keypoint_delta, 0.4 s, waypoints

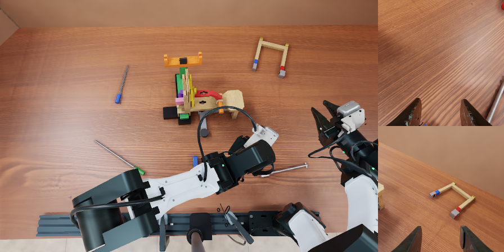R 357 587 244, -38 23 89, 87 -24 43, 35. L 209 683 160, 59 66 47, 71 -14 -69, 35. Camera 787, 0 95 31, 100 0 0

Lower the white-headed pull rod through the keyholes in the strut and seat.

R532522443548440538571467506 L558502488477542421509529455
